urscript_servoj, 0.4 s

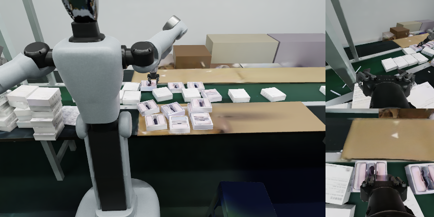R joints -147 -61 65 78 145 -13 24, 644 -260 40, 45 -1 -89, -2 -100 1, 42. L joints 142 -53 -114 -122 -52 34 52, 301 457 311, 75 -32 -58, -39 -92 -1, 102. Camera -903 -273 842, 83 -3 -56, -4 -100 0
servoj([-2.5669, -1.0667, 1.1400, 1.3548, 2.5255, -0.2189, 0.4107]) # right
rq_move(150) # right
servoj([2.4842, -0.9212, -1.9849, -2.1321, -0.9156, 0.5964, 0.9072]) # left
rq_move(0) # left

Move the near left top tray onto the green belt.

servoj([-2.5921, -1.0743, 1.1392, 1.3357, 2.5186, -0.2092, 0.3998]) # right
rq_move(255) # right
